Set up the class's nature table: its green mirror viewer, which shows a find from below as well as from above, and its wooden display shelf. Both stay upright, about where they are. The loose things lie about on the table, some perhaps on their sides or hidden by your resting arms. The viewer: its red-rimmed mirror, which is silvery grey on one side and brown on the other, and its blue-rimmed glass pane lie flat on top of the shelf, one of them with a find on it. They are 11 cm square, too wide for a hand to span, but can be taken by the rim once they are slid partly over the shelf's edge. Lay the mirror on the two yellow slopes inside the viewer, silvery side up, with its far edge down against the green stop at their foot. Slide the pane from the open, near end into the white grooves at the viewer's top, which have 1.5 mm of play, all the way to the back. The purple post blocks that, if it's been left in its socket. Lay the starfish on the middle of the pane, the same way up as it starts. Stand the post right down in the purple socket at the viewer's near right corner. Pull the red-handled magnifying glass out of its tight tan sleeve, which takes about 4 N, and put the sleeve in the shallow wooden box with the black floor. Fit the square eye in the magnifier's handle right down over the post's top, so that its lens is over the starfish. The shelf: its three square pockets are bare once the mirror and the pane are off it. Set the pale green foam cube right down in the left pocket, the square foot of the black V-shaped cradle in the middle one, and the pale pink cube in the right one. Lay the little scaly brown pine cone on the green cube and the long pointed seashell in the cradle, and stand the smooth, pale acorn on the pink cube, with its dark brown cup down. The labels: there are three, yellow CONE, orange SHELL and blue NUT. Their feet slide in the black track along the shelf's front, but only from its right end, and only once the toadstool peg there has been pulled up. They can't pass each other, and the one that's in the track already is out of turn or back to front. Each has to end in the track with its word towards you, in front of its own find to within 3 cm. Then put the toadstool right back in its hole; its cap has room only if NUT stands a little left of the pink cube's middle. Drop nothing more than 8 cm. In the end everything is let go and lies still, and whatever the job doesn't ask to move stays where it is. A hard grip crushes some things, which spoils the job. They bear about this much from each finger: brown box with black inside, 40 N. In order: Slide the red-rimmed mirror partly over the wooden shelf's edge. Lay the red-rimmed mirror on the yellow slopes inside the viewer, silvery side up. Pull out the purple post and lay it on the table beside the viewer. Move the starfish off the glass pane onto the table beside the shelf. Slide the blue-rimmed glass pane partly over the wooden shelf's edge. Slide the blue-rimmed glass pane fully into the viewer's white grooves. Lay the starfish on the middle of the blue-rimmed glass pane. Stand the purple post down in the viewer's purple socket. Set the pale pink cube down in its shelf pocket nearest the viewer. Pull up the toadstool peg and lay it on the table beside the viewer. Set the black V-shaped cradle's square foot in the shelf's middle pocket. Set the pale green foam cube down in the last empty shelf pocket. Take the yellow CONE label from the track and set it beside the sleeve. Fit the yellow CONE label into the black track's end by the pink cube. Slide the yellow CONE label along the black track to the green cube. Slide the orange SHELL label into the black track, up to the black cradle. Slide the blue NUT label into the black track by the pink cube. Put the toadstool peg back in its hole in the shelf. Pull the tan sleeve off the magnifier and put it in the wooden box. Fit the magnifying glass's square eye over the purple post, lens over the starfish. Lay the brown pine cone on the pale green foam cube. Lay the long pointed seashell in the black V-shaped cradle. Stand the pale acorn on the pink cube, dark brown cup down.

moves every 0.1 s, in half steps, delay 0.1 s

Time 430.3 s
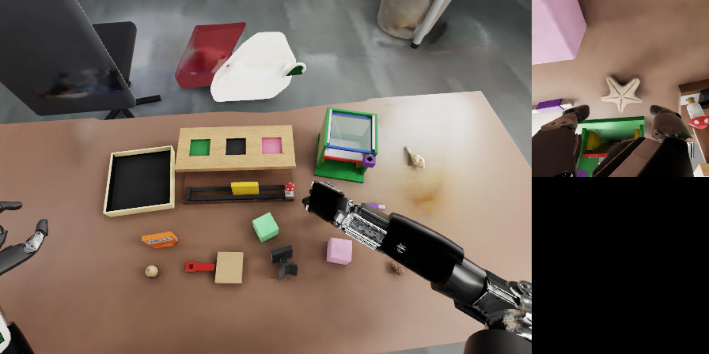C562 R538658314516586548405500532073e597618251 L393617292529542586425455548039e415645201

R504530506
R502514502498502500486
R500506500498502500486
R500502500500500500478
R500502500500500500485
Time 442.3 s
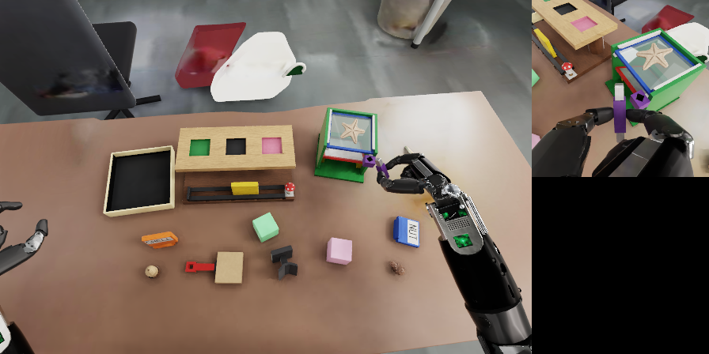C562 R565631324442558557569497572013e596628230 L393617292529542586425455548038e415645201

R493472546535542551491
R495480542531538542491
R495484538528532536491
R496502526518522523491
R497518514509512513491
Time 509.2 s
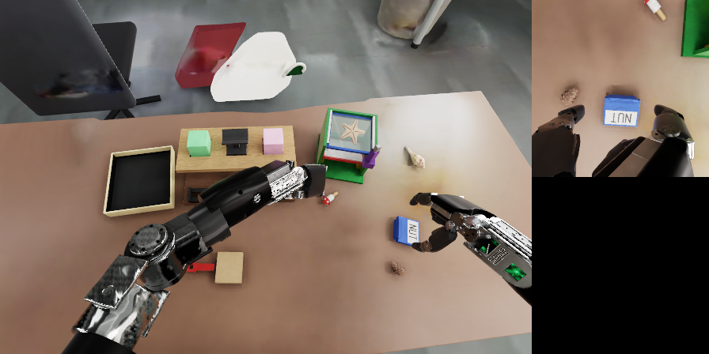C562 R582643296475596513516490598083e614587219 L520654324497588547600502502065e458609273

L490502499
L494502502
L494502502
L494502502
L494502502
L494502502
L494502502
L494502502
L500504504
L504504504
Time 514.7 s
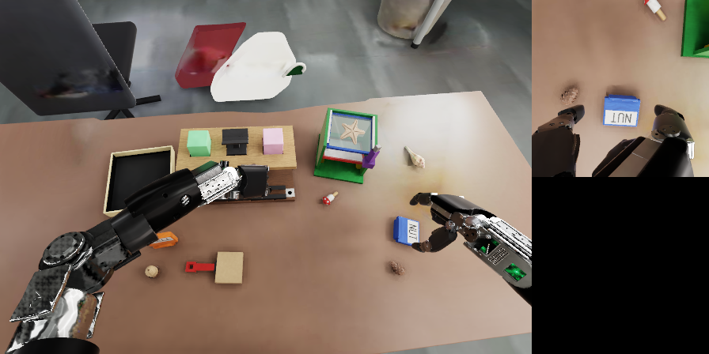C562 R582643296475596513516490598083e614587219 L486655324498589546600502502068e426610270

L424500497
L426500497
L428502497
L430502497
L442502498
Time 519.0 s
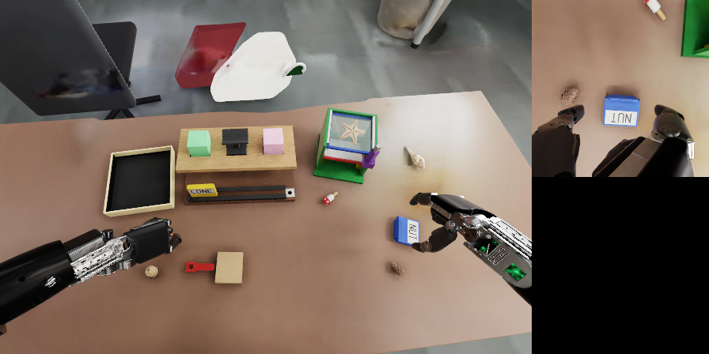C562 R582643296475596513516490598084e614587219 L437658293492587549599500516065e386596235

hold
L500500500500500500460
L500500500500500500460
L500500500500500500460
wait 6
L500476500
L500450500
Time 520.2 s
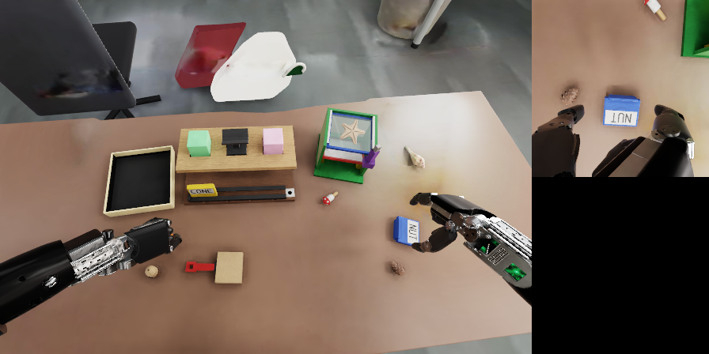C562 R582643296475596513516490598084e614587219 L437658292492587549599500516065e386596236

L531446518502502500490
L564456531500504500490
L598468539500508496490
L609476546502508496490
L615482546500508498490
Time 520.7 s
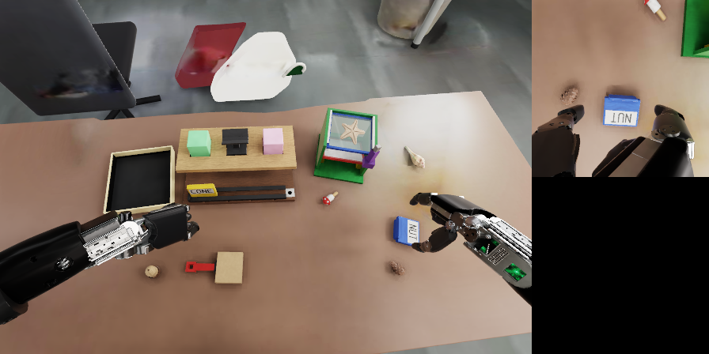C562 R582643296475596513516490598084e614587219 L452648298494587549599500513065e391598244

L615482548500506498490
L615484546500506498490
L615488544500506498490
L615492542500506500490e600526561
L615494542e607520554
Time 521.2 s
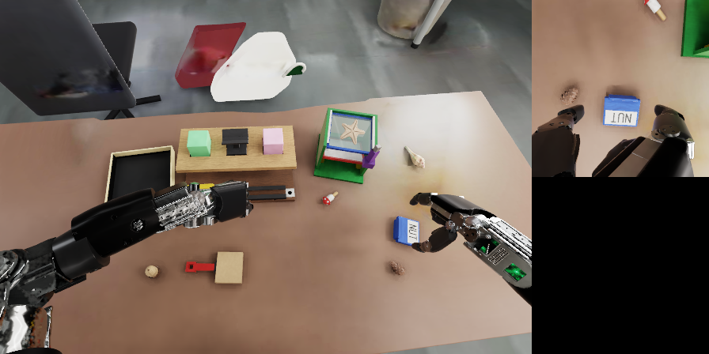C562 R582643296475596513516490598084e614587219 L481645309497587549600499508065e412606264

L617496542502504498490
L615498542502504500490
L613504540502504502490
L613508540
L592518533502502502490
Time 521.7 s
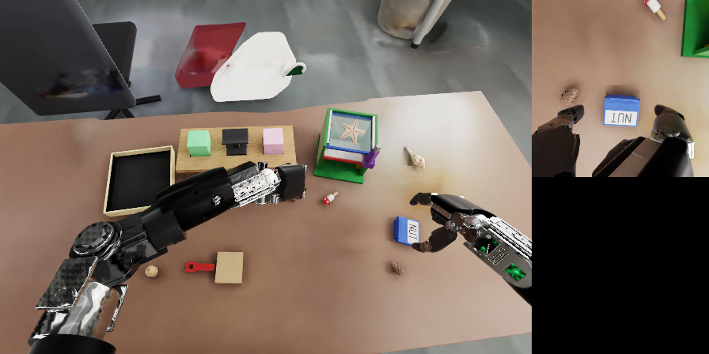C562 R582643296475596513516490598084e614587219 L511646320498587549600499504065e441608274

L574526525
L537534515
L512536503
L496524504
L498508500
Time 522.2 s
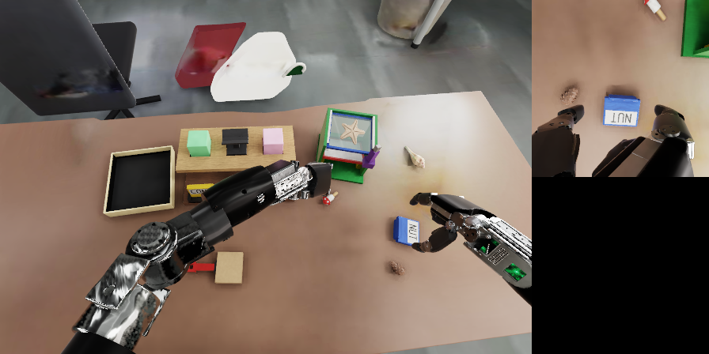C562 R582643296475596513516490598084e614587219 L523653324498587550600500503065e459607273

hold
hold
L496500504
L496500504
L498500502
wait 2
L496502502502502500490
L496504502
L496504500502502502490
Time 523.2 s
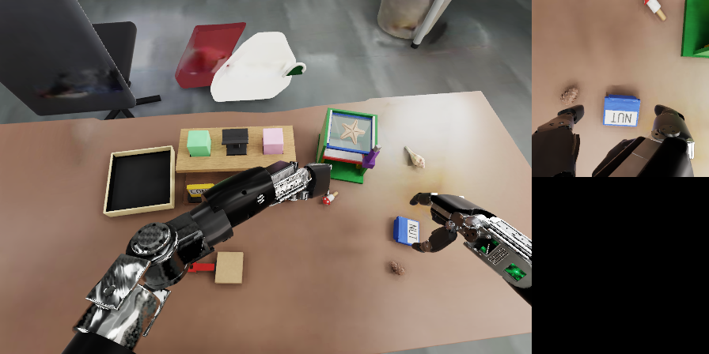C562 R582643296475596513516490598084e614587219 L523653324498586551600500503065e459608273

L498504500502502504490
L496506500
L498506500502502502490
L500508498
L502508498
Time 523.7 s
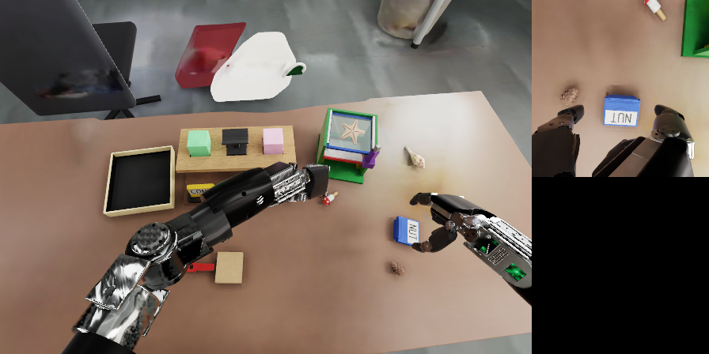C562 R582643296475596513516490598084e614587219 L522654325497585552600502502065e458608273

L502508498
L502510498
L500500500
L500500500
L500498500
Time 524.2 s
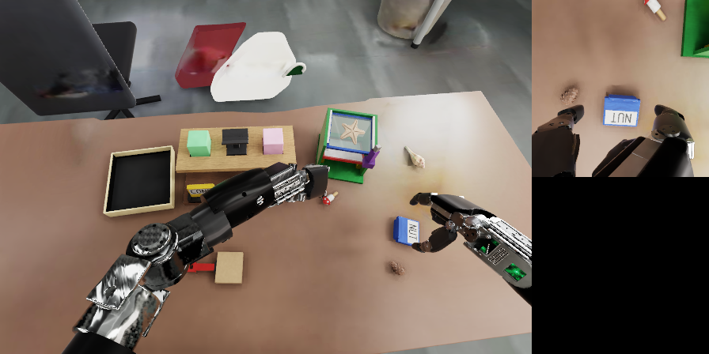C562 R582643296475596513516490598084e614587219 L522655325498585552600502502065e458608273

hold
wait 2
L496498498
L492498497
L488500499
L488502499
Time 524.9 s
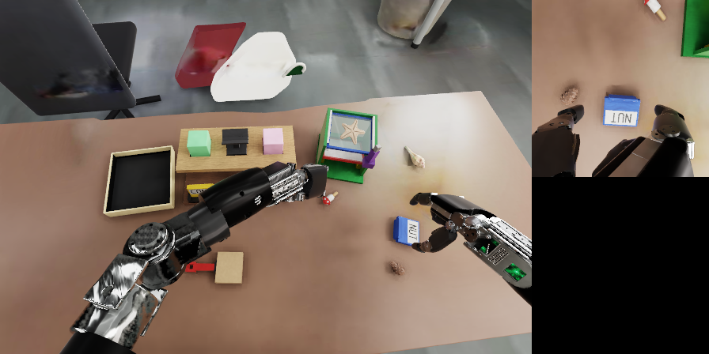C562 R582643296475596513516490598084e614587219 L521654325497585552600502501065e457608273

L486502499
L484502499
L490502499
L492504503
L492504503
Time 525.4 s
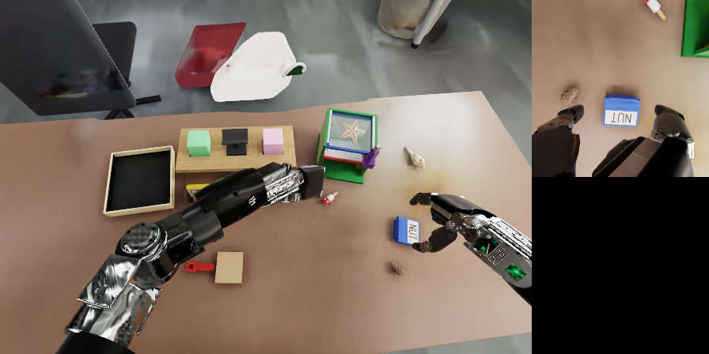C562 R582643296475596513516490598084e614587219 L519654324499585552600501501065e455608274

L492504503
L492504503
L492504503
L492504503
L492504503
L498506504
L502506504
L498504502
L496502502
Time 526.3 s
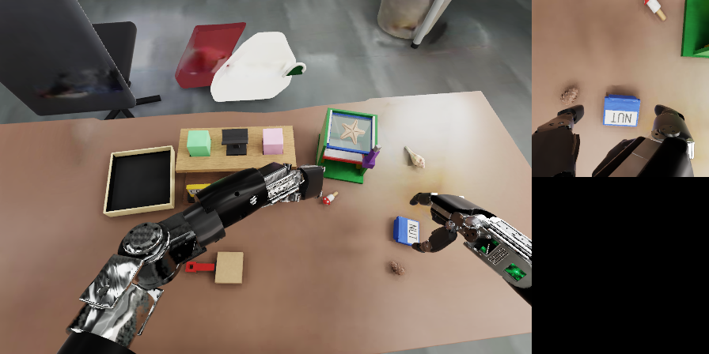C562 R582643296475596513516490598084e614587219 L519655325498586551600502501065e455608274

L490502501
L486502501
L490502501
L496502502
hold
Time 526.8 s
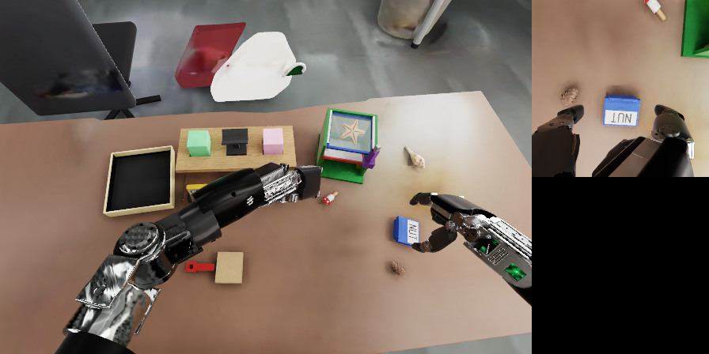C562 R582643296475596513516490598084e614587219 L518655324498586552600502501065e453609274

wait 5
L490500499
L482500497
L486500497
hold
hold
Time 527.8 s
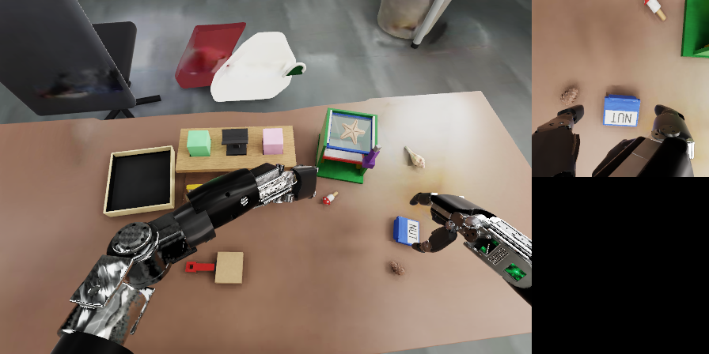C562 R582643296475596513516490598084e614587219 L515655324497585552600502502065e451609274

hold
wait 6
L500500500500500500505
hold
hold
hold
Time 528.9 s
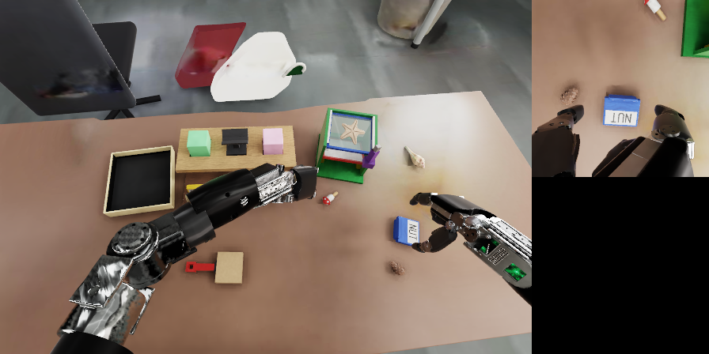C562 R582643296475596513516490598084e614587219 L515655324497585552600502501065e451609274

hold
L500500500500500500514
L500500500500500500514
L500500500500500500506
hold
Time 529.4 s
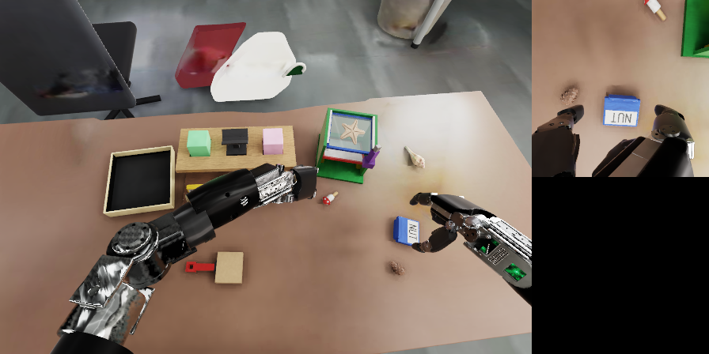C562 R582643296475596513516490598084e614587219 L515655324497585552600502501068e450609274

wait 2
L474500500
L450500498
L428502501
L424502499
L420502498
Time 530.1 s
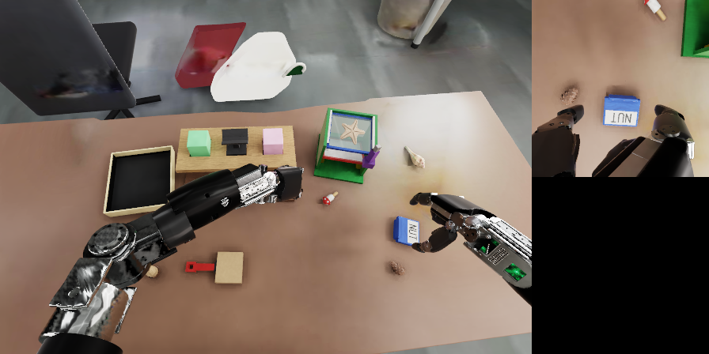C562 R582643296475596513516490598084e614587219 L505655324498585552600502501068e441609273

L422500497
L422500497
L422500499
L436502499
L450502498
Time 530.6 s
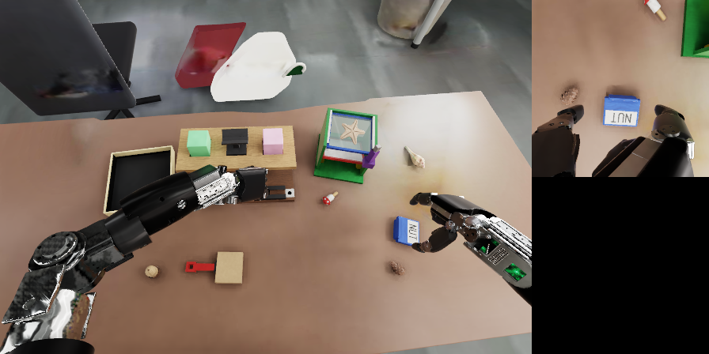C562 R582643296475596513516490598084e614587219 L486655323498585552600502502068e425608270

L476500498
L492500499
hold
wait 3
L500502500500500500505
L500502500500500500505
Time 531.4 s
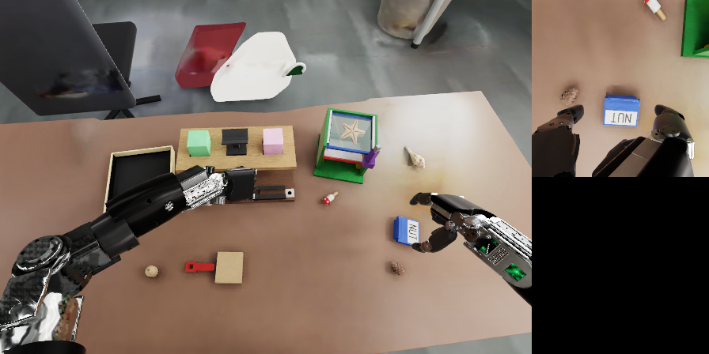C562 R582643296475596513516490598084e614587219 L481655323497585552600502502069e420607268

L501476488
L502448476
L497448452498524500506
L493466431494548502506
L486486419492562505509
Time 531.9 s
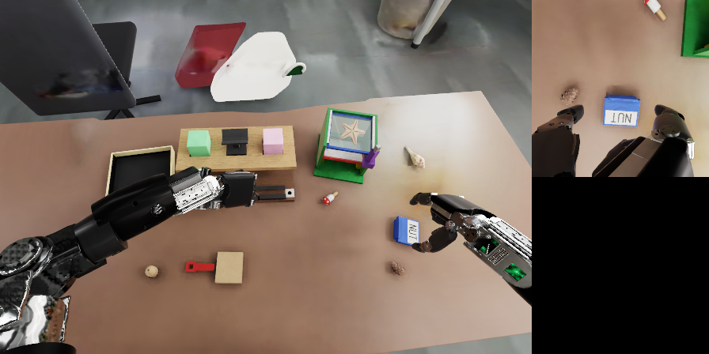C562 R582643296475596513516490598084e614587219 L481647315503586550599503489072e415604267

L486496415492570505507
R514516503498502506500 L486502415491570507509
R530532504495506510500 L486500415491570507507e480448497
R542544505493510514500 L486500415490570505509e488438501
R546546505491510515500 L484500419491568507507
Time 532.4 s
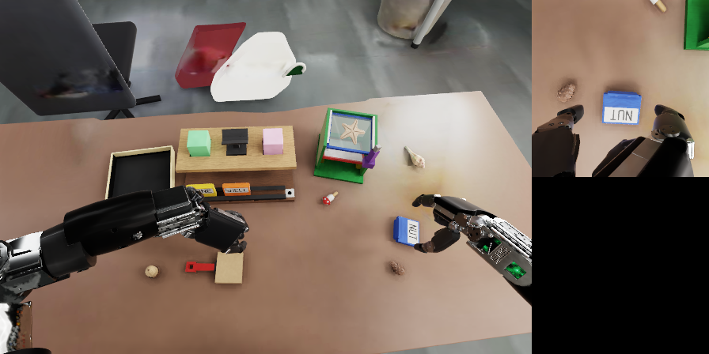C562 R586647297471595512519493598084e614590219 L478647292526591532573503431083e408596264

R538538505491508511500 L487500427493560508507
R528528504495506508500 L491500435494554506506
R514514503 L493500453494540504506e513454509
R504504500 L494500466496528502500e515452511
L497496484500516502500
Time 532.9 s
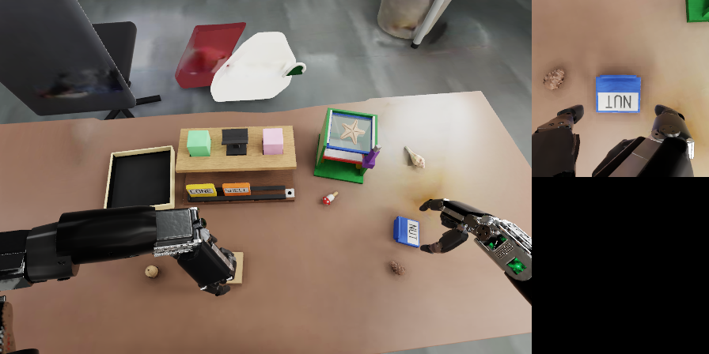C562 R593654297464593509524500597084e614594220 L475648276533594512533500406090e408586265

L500498496
hold
hold
hold
R492526499
R484552499
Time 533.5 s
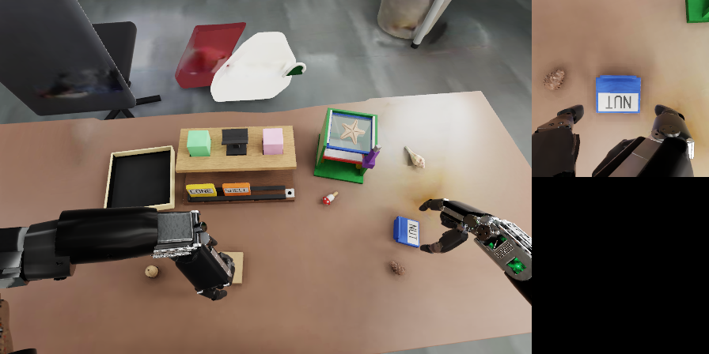C562 R593655297464593509524500597084e613595220 L475647275533594510529500404090e409583265

R486550501
R490536503
R496518502500500500486
R500506500500500500486
R502500502500500498478
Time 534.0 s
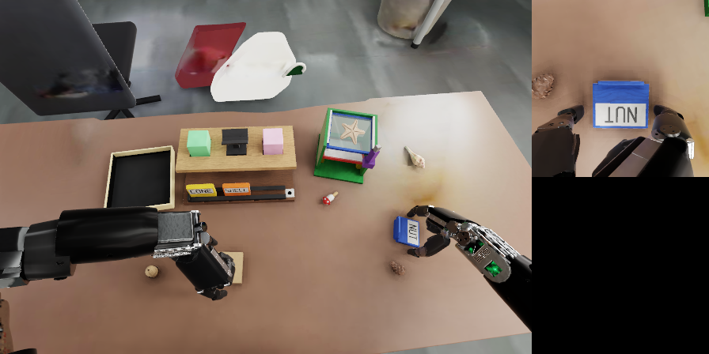C562 R590664297464593509524500597079e612601221 L475647275533594510529500404090e409583265

R502500502500500498486
R502500500500500500460
R502502500500500500460
R502502500500500500460
R500500500500500500460
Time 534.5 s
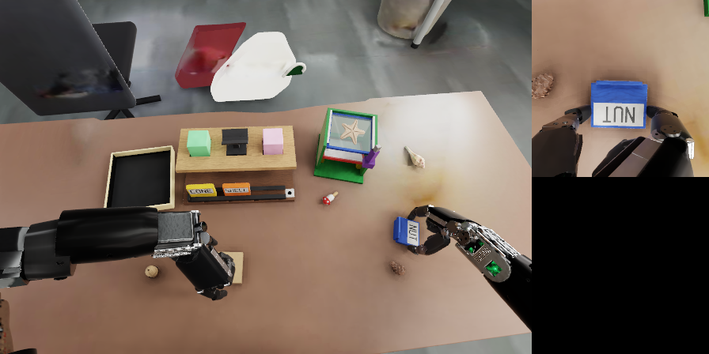C562 R590664297464593509524500597065e612601221 L475647275533594510529500404090e409583265

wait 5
R498476500500498498490
R496454500
R479438509513482489490
R461438511523466480490
R455448511524462478490
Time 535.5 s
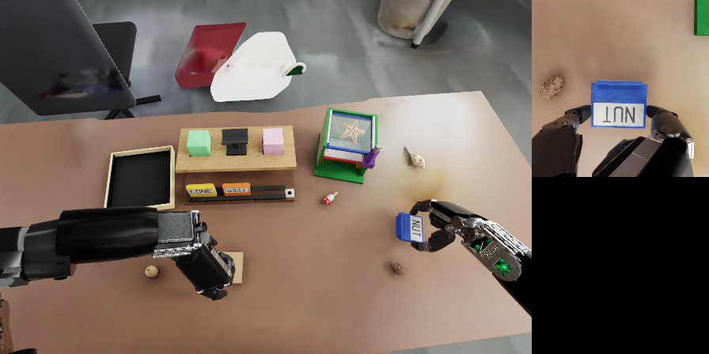C562 R587655298469594511515493599065e613595221 L475647275533594510529500404091e409583265

R457462509521466479490
R467476508517474485490
R476486504511482489490
R488492503506492494490
R496496502
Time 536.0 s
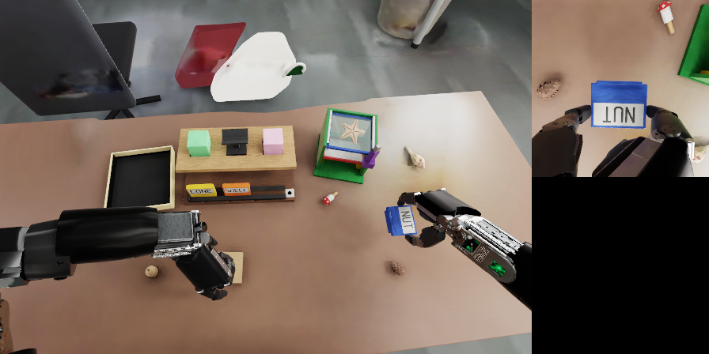C562 R579647300479596520490478597065e614589224 L475647275533594510529500404091e409583265

hold
hold
R487490509509488493490
R473484516517478485490
R452476525528466478490
R442474530534458472490
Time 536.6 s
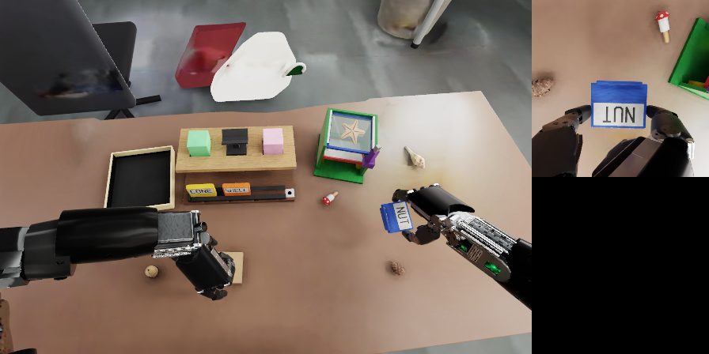C562 R575645303485595527477470593065e614588226 L475647275533594510529500404091e409583265

R432476531538456467490
R428482531541456463490
R422488529541458461490
R420492526543462459490
R416496524545462459490
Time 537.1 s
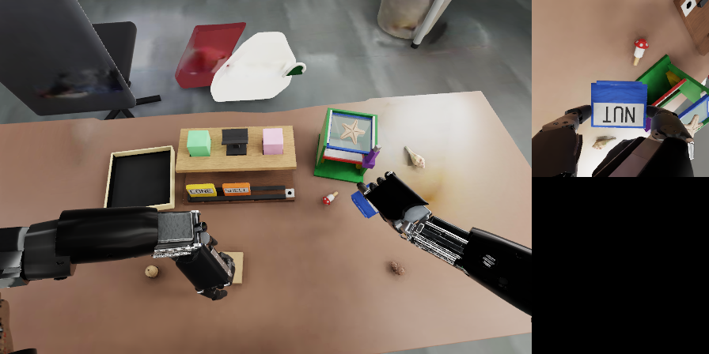C562 R558641310501582557433458561065e612592237 L475647275533594510529500404091e409583265

R414500524545464459490
R414504522545468457490
R414508522545468457490
R414514524543468455490
R418518526543468455490
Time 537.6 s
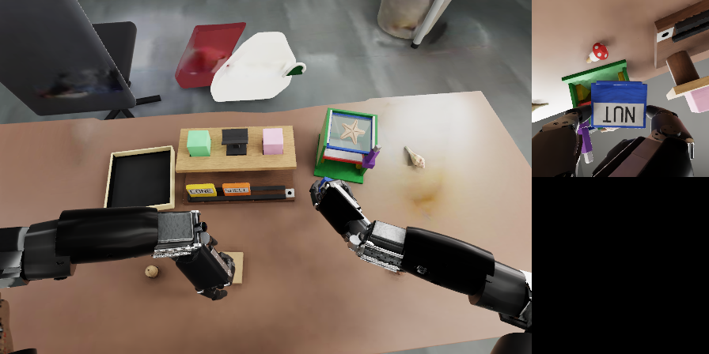C562 R536642316505549587405475520065e604605251 L475647275533594510529500404091e409583265

R428530529535470458490
R440544530527476462490
R467546520514488479490
R487544507504496494490
R500526502
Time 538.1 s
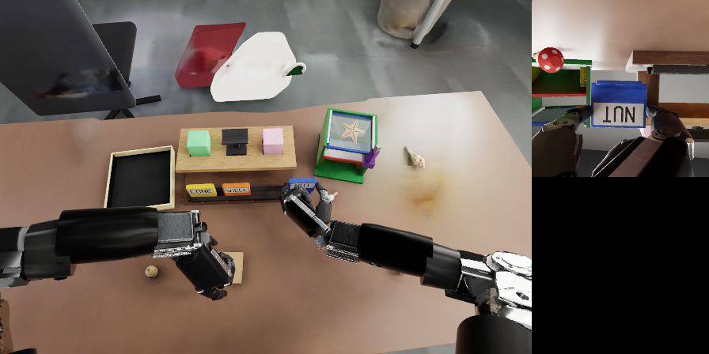C562 R522651322498526597400501497065e593613261 L475647275533594510529500404091e409583265

R502510500
hold
hold
R500504502
R500506502500500502490
R498508502
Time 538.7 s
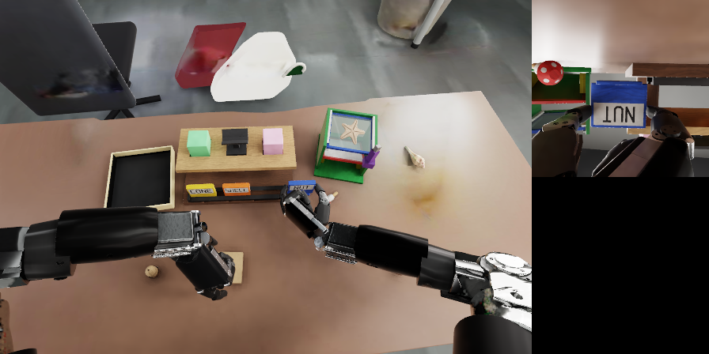C562 R522653322497526597400501497065e592615261 L475647275533594510529500404091e409583265

R498510500
R498506500
R500506500
R502508500
R500510498
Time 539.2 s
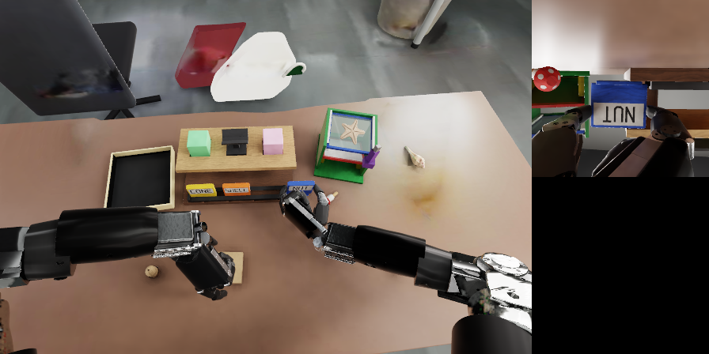C562 R522654323497526597400500497065e591616261 L475647275533594510529500404091e409583265

R500512498
R500500500500500500490
hold
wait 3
R494500498
R490500495
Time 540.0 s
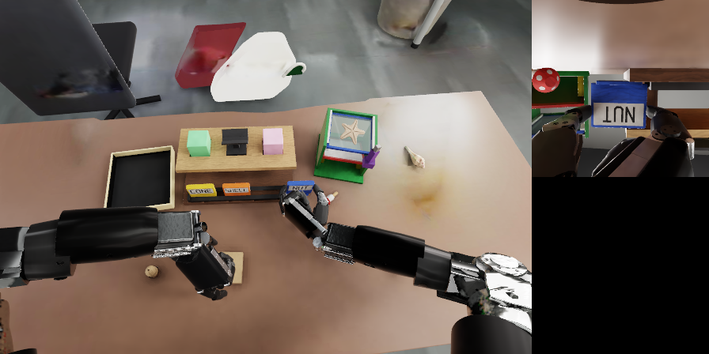C562 R521654323497525597400500497064e591616261 L475647275533594510529500404091e409583265

R486500497
R486500499
R488502501
R490502501
R494502502
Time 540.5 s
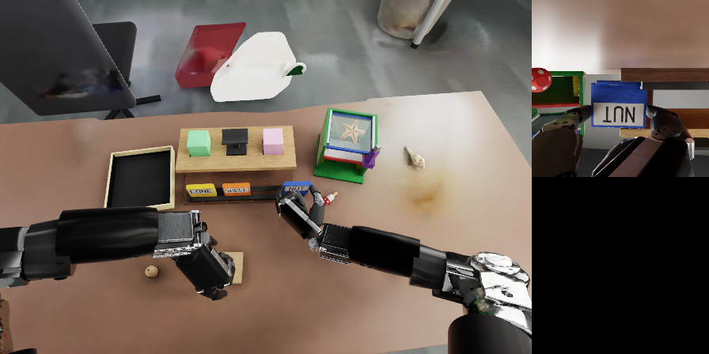C562 R519654322497525597400500497064e590617262 L475647275533594510529500404091e409583265

R494502500
R494502500
R496502500
hold
hold
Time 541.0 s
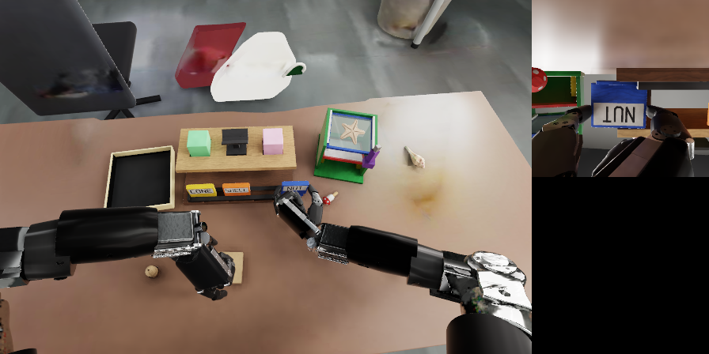C562 R518654323497525597400500497064e589617262 L475647275533594510529500404091e409583265

R490502499
R482500499
R486500499
hold
hold
hold
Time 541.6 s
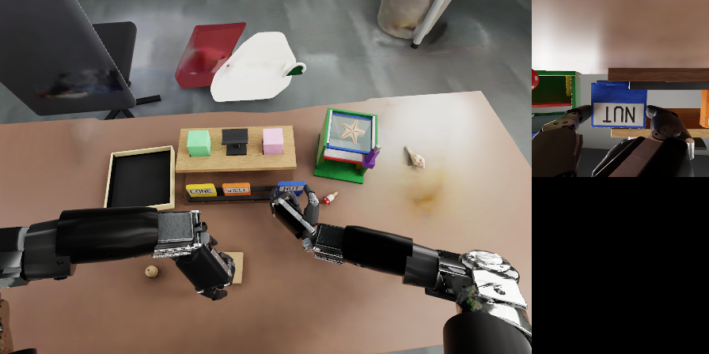C562 R516654322497525597400500497065e588618263 L475647275533594510529500404091e409583265

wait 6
R500500500500500500505
hold
hold
hold
hold
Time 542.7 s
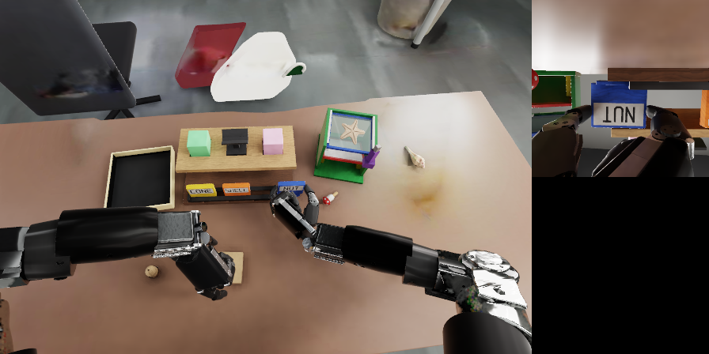C562 R516654322497525597400500497064e587618263 L475647275533594510529500404091e409583265

R500500500500500500514
R500500500500500500514
R500500500500500500506
hold
hold
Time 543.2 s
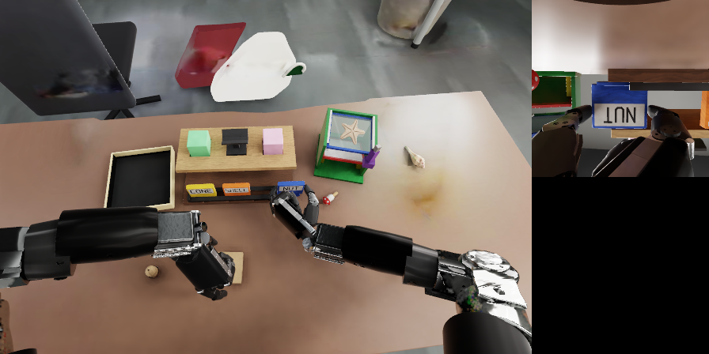C562 R516655322497525597400500497067e587619263 L475647275533594510529500404091e409583265

hold
R480500501
R458500499
R444498498
R440498500
R452498501
R464498499
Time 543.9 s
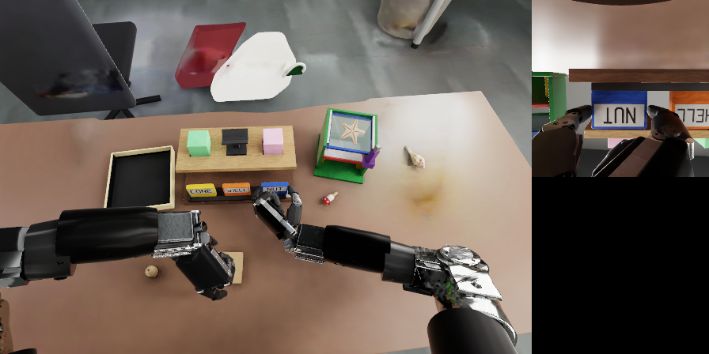C562 R505655322497525597400500497067e580622266 L475647275533594510529500404091e409583265

R482500501
R494500500
hold
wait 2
R502500502502500500505
R502498502502500500505
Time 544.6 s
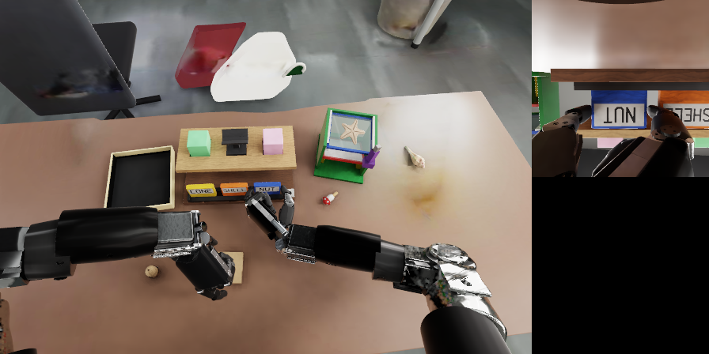C562 R501654322497525597400500497068e577623267 L475647275533594510529500404091e409583265

R503486480500500500505
R503472458
R519472451489506509490
R539476455479514517490
R556484470470522522478
